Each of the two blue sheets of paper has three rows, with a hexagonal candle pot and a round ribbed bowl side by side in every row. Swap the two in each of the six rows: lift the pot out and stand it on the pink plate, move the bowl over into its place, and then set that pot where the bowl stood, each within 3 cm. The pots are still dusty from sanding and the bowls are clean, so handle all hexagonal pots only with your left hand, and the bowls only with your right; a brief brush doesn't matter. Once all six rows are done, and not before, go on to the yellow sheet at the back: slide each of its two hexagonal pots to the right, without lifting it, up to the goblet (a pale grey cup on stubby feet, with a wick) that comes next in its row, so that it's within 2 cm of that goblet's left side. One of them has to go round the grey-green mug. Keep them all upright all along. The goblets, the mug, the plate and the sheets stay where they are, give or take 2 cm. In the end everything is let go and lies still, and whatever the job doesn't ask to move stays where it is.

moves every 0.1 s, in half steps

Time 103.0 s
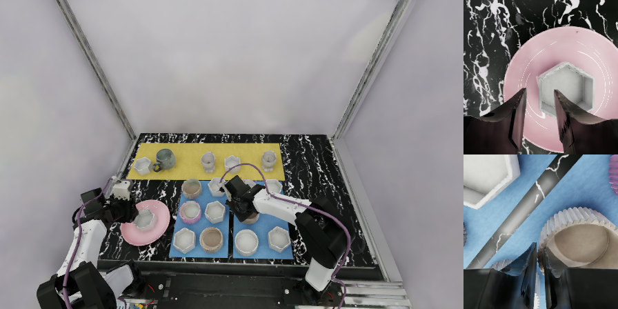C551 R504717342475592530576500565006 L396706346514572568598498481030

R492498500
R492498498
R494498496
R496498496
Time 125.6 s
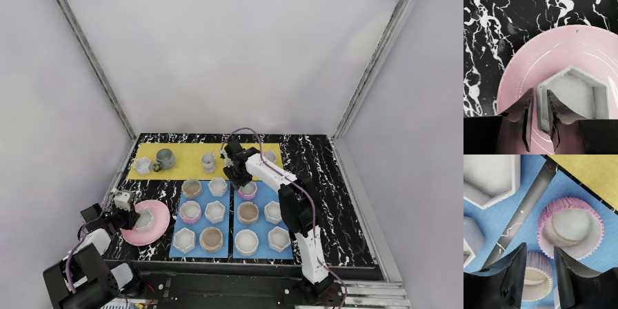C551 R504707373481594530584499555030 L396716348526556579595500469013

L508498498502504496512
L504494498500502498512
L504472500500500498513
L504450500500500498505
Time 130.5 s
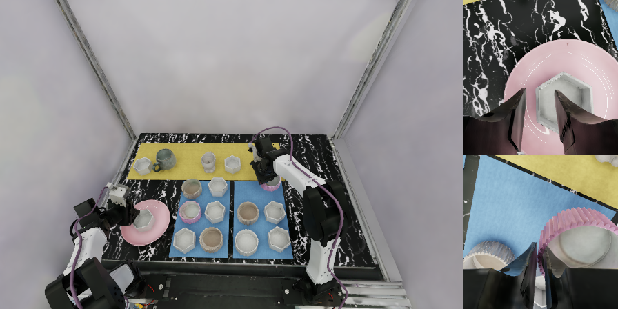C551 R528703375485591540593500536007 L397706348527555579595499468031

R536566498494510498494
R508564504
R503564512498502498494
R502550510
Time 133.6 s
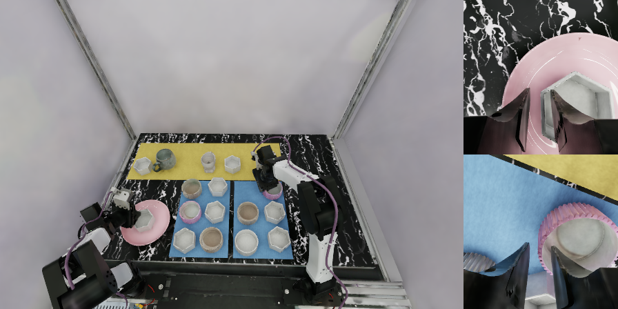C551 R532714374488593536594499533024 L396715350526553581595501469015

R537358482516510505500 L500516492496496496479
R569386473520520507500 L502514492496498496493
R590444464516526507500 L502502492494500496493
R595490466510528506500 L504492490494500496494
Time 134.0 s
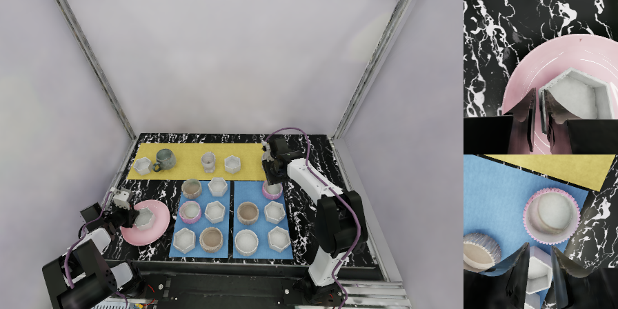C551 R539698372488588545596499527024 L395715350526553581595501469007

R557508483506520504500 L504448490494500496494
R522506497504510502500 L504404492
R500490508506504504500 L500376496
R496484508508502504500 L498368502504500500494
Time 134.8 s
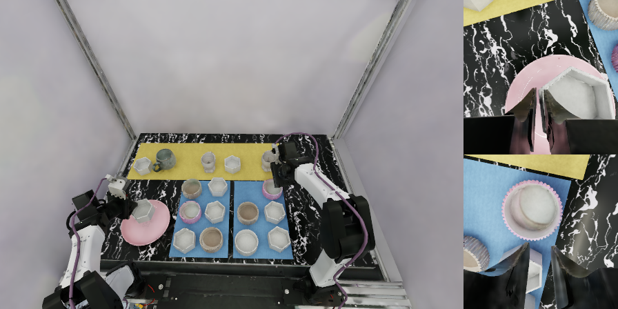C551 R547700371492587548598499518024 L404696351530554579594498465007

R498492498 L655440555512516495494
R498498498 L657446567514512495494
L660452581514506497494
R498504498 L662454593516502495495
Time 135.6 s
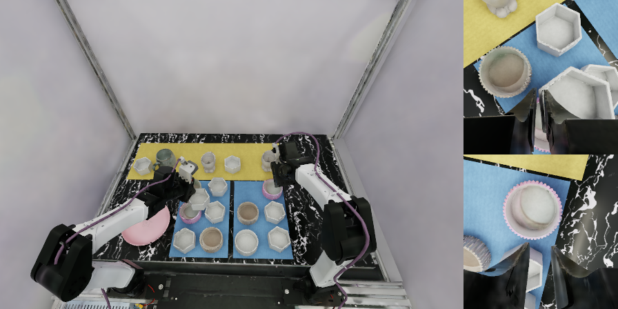C551 R547699371492587549598499517024 L461697366550558564580497440006

L693440610521508487495
L699450603520512489495
L698462595514514491495
L694470591512516493495
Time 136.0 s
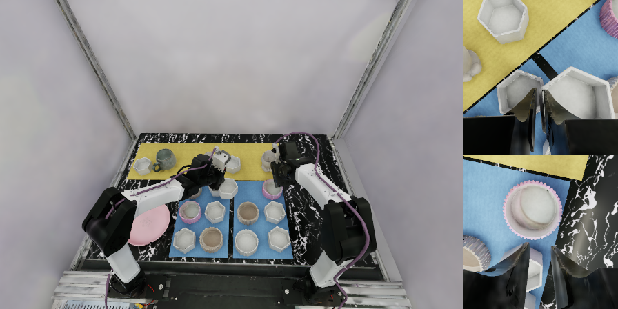C551 R547699371492587549598499517024 L492699379557557560573499432006

L655474573510512494495
L617480555508508494495
L559504529504504496495
L529520521504500496495
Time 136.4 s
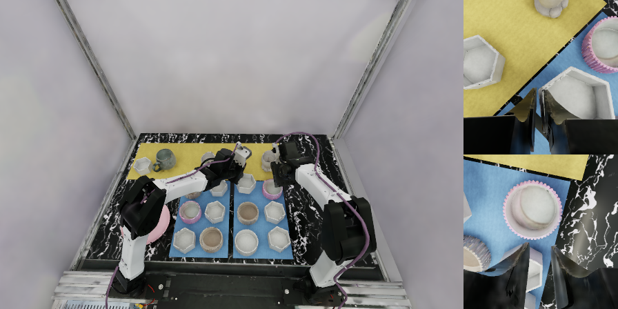C551 R547699371492587549598499517024 L509703386560557556569499428006

L515542515506498496495
L513554515508498494495
L511552514508498494495
L513540515508498494495
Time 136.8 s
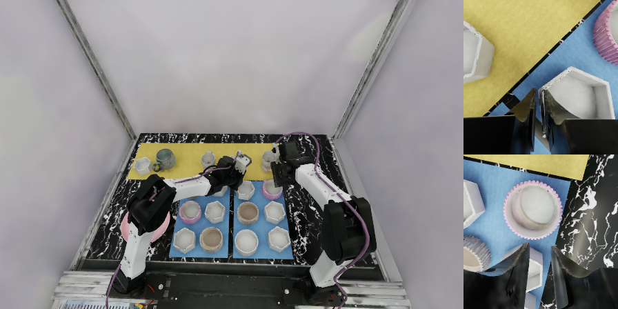C551 R547699371492587549598499518024 L509716385559560555569498428006

L517506517510498492495
L515498515508498494495
L508498510506498496495
L506496508
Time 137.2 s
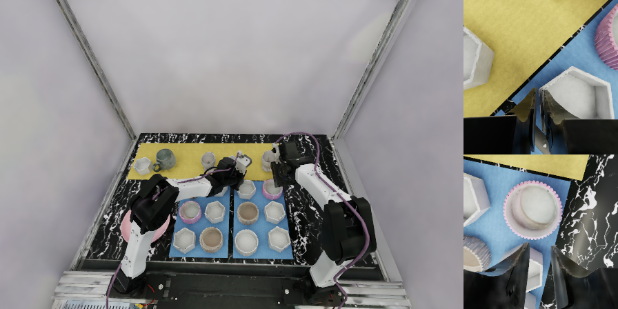C551 R547699371492587549598499518024 L510717387560557556569499428006

L506498506
L506498506
L506498506
L504498504
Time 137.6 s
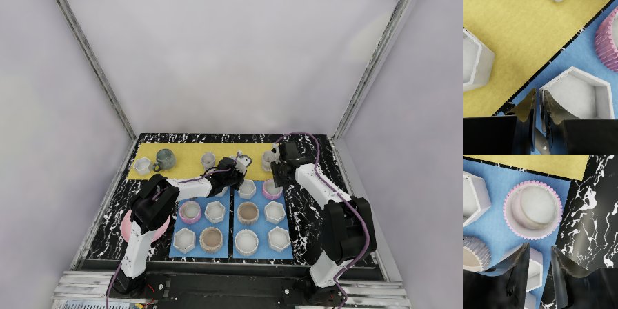C551 R547699371492587549598499518024 L510716387560556557569499428006

L504498502
hold
hold
hold
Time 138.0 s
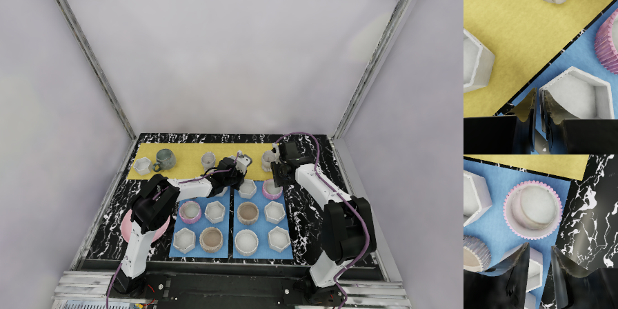C551 R547699370492587549598499518024 L511716387560556557570499428006

hold
L500504500
L500510500
L500510500500502500514
L500510500500502500508
L498508498498502502506
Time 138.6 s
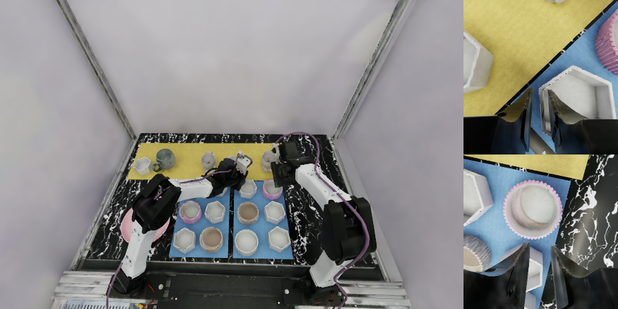C551 R547699370492587549598499518024 L511718387560556557570499428015

hold
L496496500
L496496500
L496494500
L496494500500500500512
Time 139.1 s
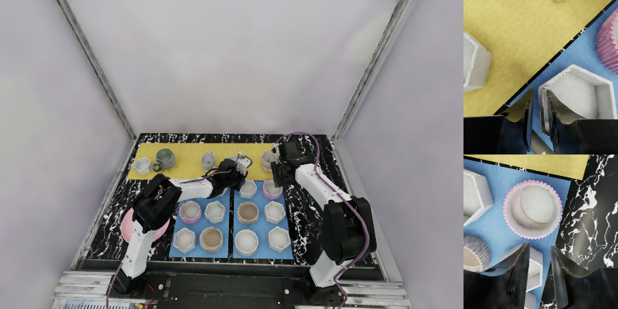C551 R547699370492587549598499518024 L511718387560556557570499428014

L496492500500500500512
L498486500500500500509
L498478500
L498462498
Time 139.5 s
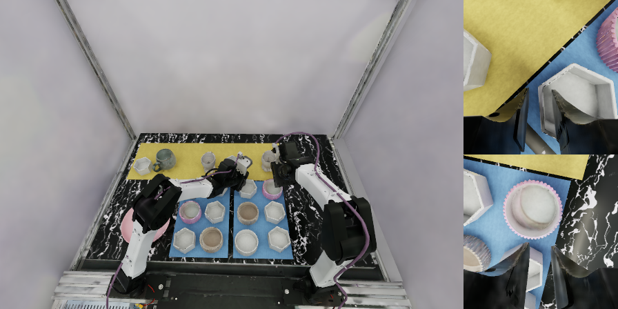C551 R547699370492587549598499518024 L511719387560556557570499428024

L498446498
L494410490500502500500
L489374484
L474358459492514506500
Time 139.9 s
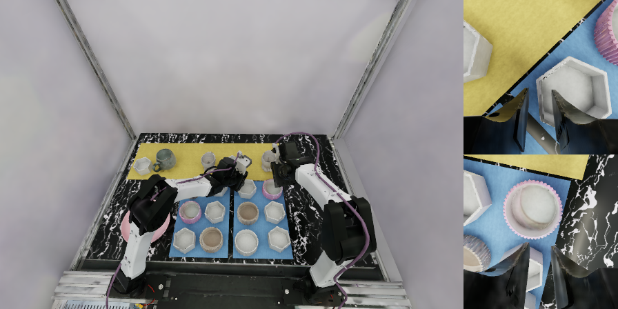C551 R547699370492587549598499518024 L508714384558561555569498428024

L465356437486522511500
L446390402477536523500
L430434373468544535500
L413478350462550548500
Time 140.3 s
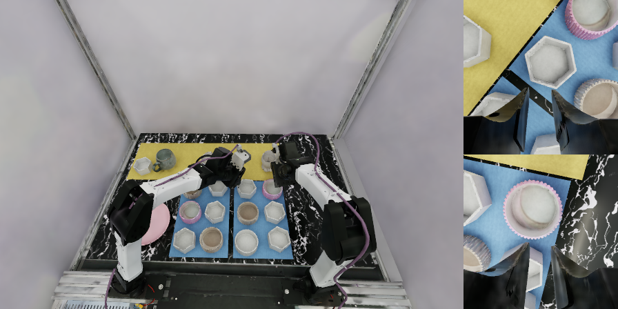C551 R547699370492587549598499518024 L503699373559570541559497420024

L405500340458552556500
L400508332463554560500
L400506332467556560500
L420512359476548547500
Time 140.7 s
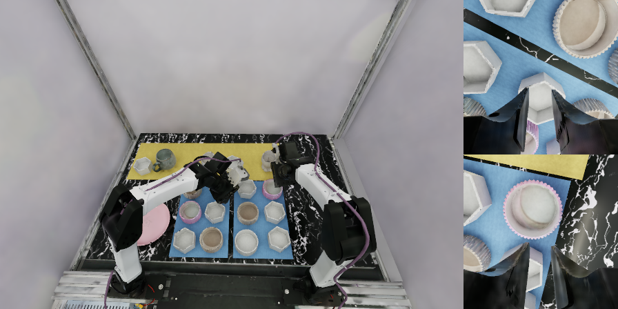C551 R547699370492587549598499518024 L490702352543589515541496409024

L433524389482538537500
L449540430489524525500
L462548462493514516500
L479528483498508508500
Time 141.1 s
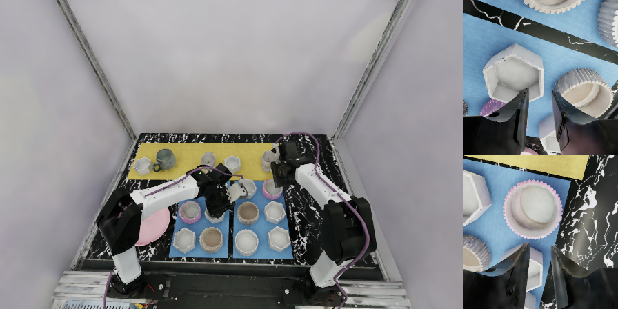C551 R547699370492587549598499518024 L483709341532595504531493405024

L492510494502506502500
hold
hold
L496498496
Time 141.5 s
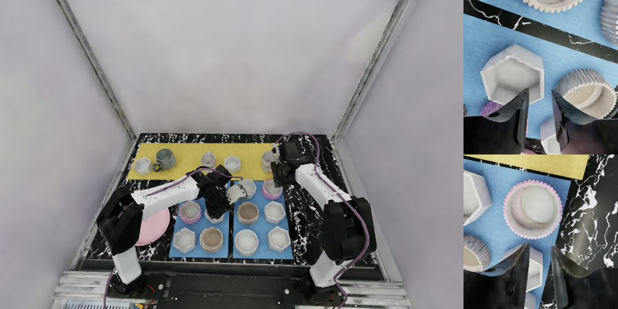C551 R547699370492587549598499518024 L483710341532595504530494405024

L496496496
L496496496
L498494496
L498494496
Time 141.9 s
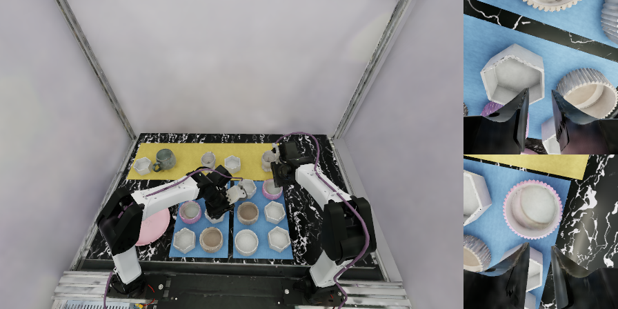C551 R547699370492587549598499518024 L483710341532595504529495404024

L498494496
L498494496
L496496496
L496498498
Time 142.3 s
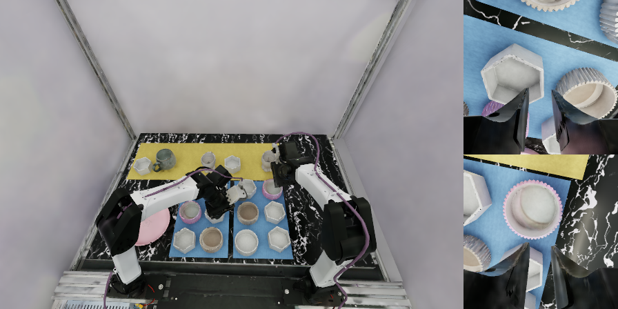C551 R547699370492587549598499518024 L483709341532595505528495404024

L498500498
hold
hold
hold
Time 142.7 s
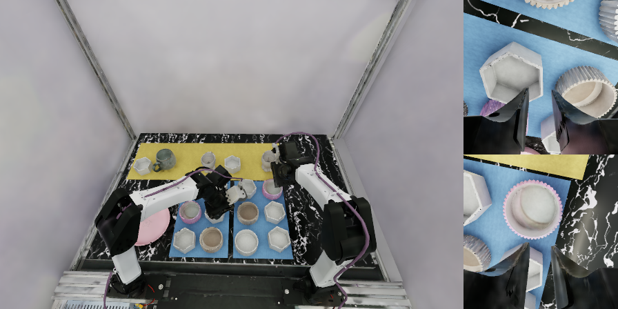C551 R547699370492587549598499518024 L483709341532595504528495404024

hold
L500510500
L502518500502498498500
L502546500506498496500
L504570500510496492500
L510564506512496489500
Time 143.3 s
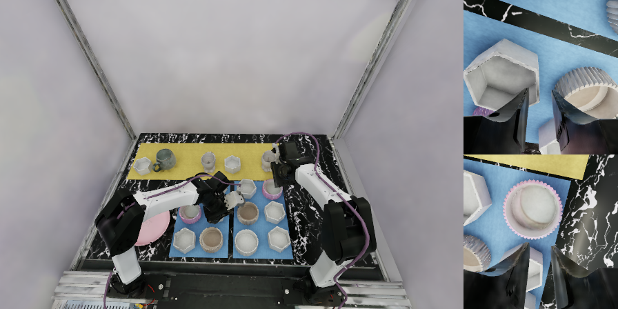C551 R547699370492587549598499518024 L480717338530595503528495404024

L519544513513496487500
L525516521511494485500
L523506519509494488500
L519502515506494492500
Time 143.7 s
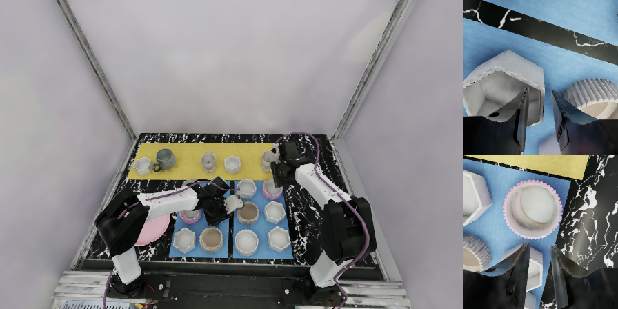C551 R547699370492587549598499518024 L481721339533594507528497404024

L515502511504496494500
L510502508504496496476
L510502508502496496476
L508502506502496496485
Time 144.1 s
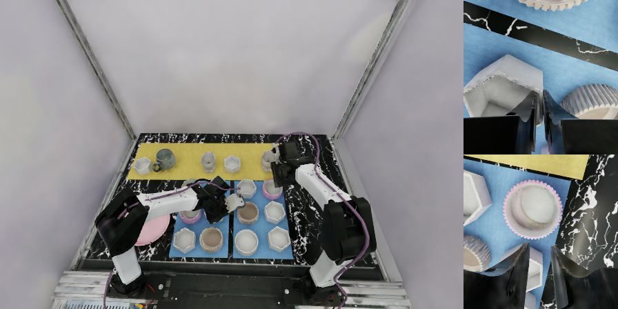C551 R547699370492587549598499518024 L483721340535593510529499404004

L502506500
L500506500
L500506500
L500504500
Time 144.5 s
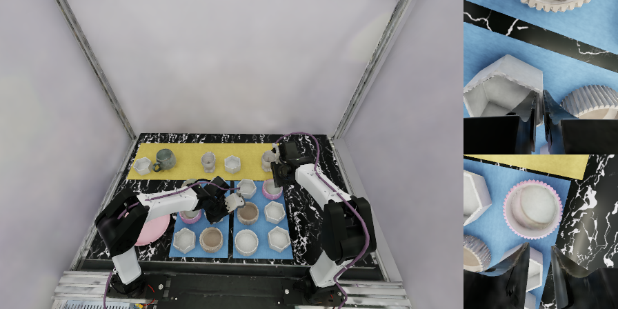C551 R547699370492587549598499518024 L483721340535593510530499405004

L500506498
L500492498
L500478498
L500428498
L502378500500500498497
L502346500
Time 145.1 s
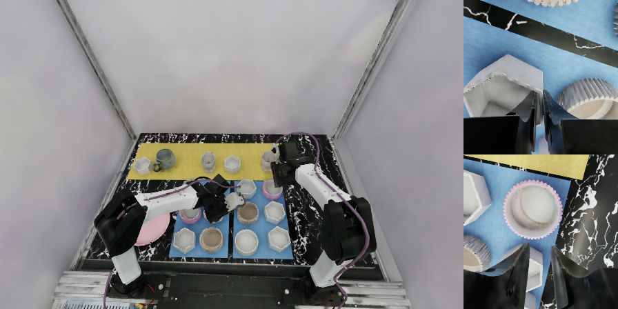C551 R547699370492587549598499518024 L482715340534594509530498405004

L506330504504502492497
L482366497502496494497
L453410486498490498497
L395442481494472502497
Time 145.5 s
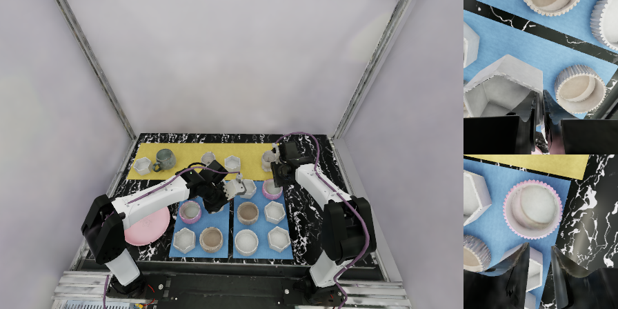C551 R547699370492587549598499518024 L482697341538591513532500405004

L351450487496454500497
L309468488496438502497
L295482491498430504497
L295500491498428506497
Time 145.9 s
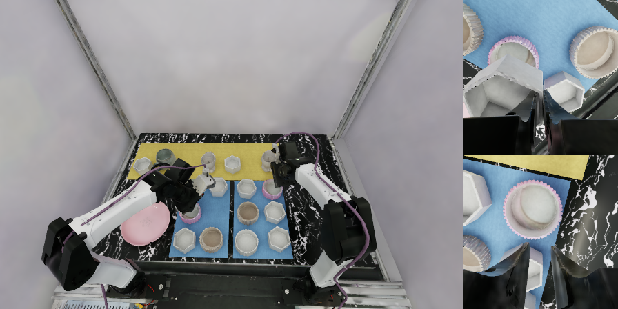C551 R547699370492587549598499518024 L459693340535591521555498417004

L295514491496428508497
L303518491496432506497
L313516490498436506497
L357526490500456504497
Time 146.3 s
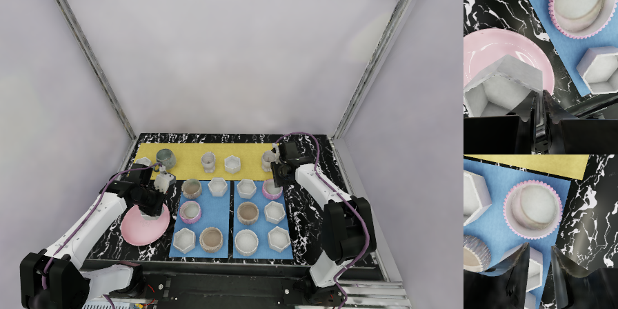C551 R547699370492587549598499518024 L423697340520592533587498451004

L399536490500474504497
L452558494500494502497
L482570505
L497572512506508500497
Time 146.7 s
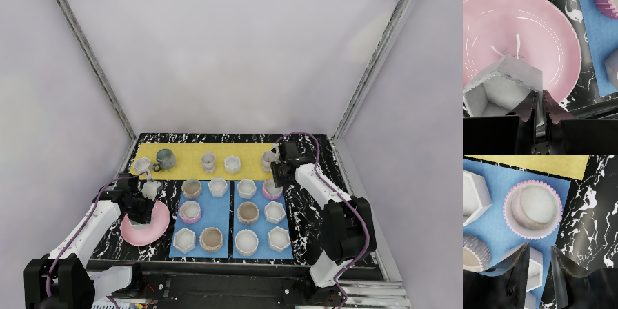C551 R547699370492587549598499518024 L414708336516594531592497460004

L497568518506506502497
L497550524508506502497
L497534526508504502497
L497516526510504502497
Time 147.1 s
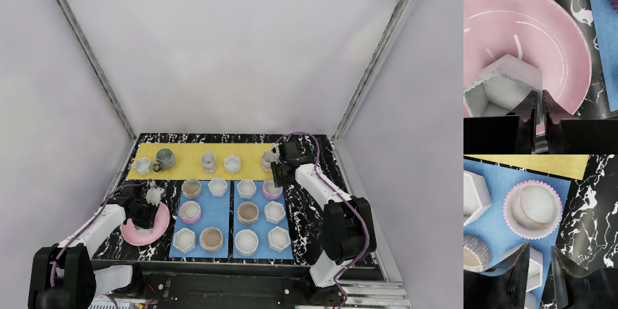C551 R547699370492587549598499518024 L415717336516594530591497460004

L497504522508504502497
L497500516506504502497
L496498510
L496498506
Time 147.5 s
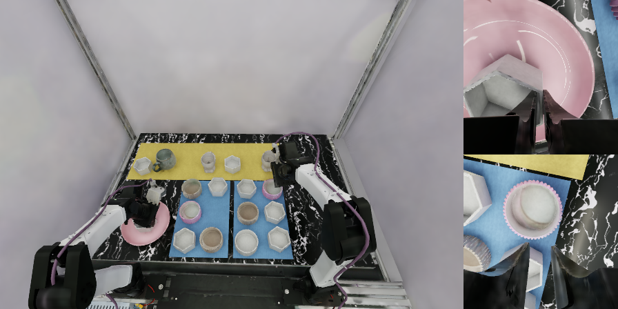C551 R547699370492587549598499518024 L415718338516593533591498459004

L496498504
L496498504
L496498504
L498496504
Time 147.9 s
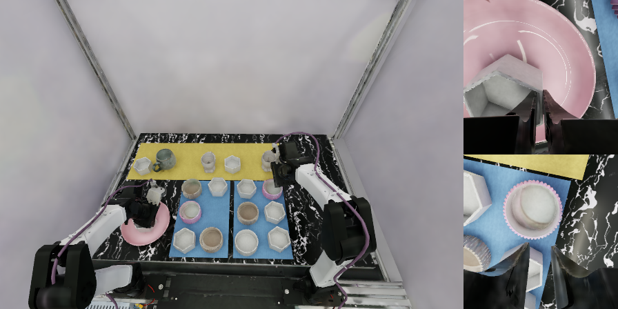C551 R547699370492587549598499518024 L414718338516593533591499458004

L498496504
L498494504
L498494504
L500494504
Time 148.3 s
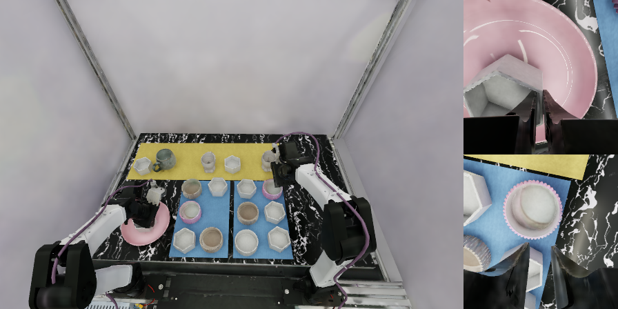C551 R547699370492587549598499518024 L414718338516593533591499458004

L500494504
L502494504
L502496504
hold
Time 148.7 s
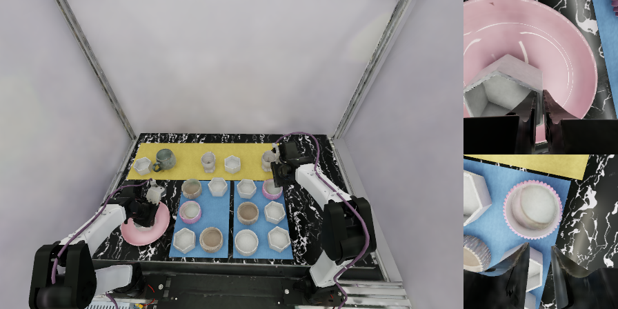C551 R547699370492587549598499518024 L414718338516593534591500458004

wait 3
L502504498
L500510498
L500514498
L500516498
R488500499500496500500 L500514500500500500514
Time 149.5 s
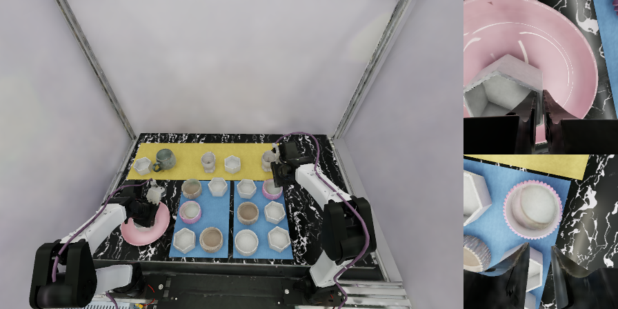C551 R547699370492587549598499518024 L414718338516593533591499458004

R476498497500494500500 L500514500500500500509
R426494491502482500500 L500508498500500500520
R377488485504470500500 L502504496500500500510
R329486478506460502500 L502472494500500500508
